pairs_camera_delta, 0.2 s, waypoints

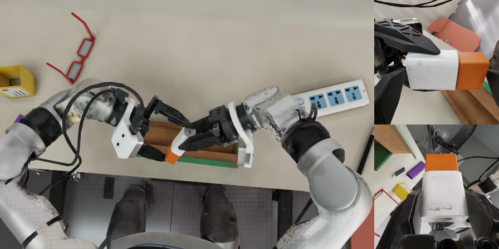R -4 25 686, -88 35 32, -10 51 -85, 39. L -21 34 693, 86 44 27, -52 70 49, 81. Camera 852, 0 -19 -98

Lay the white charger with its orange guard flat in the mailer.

R: rotation rx=-0.1 ry=+0.0 rz=-0.1 grip=-11 | L: position x=+2 y=+1 z=+1 rotation rx=+0.4 ry=-0.3 rz=+0.2 grip=+1
